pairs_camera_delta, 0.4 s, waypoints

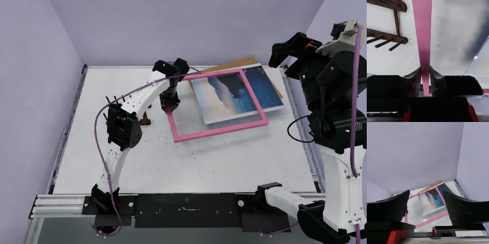R 286 -187 579, 5 -87 49, 95 19 24, 93. L -67 -55 977, -13 32 94, 97 -17 19, 20. Camera 946, 0 -51 -86

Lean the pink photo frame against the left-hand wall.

R: position x=+0 y=+0 z=+0 | L: position x=-157 y=-59 z=-111 rotation rx=+26.4 ry=-16.0 rz=-9.0 grip=-20
